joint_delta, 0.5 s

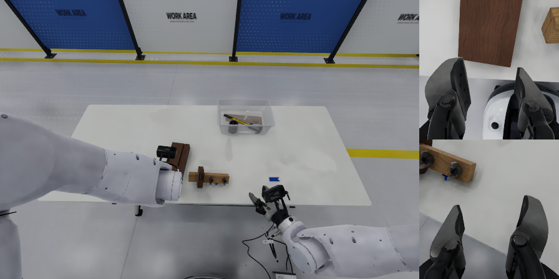R joints 5 -42 -61 -114 18 24 -52, 397 -162 109, 80 47 -37, 45 -88 -16, 54. L joints -41 -83 68 -109 -88 32 11, 435 183 134, 43 14 -89, 2 -99 -15, 45. Camera 174 14 808, 56 2 -83, 3 -100 -1

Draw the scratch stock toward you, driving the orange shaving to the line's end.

R500500500500500500500499 L448605593452621452470501
